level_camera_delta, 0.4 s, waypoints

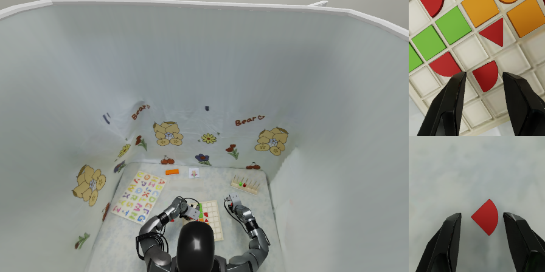R 197 1084 391, -15 83 53, 96 0 28, 38. L -56 1074 321, 34 94 -8, -44 8 -89, 33. Camera 1096, 2 75 66, 100 -2 0

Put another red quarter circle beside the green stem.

R502503499499500499480 L504502508500499501498
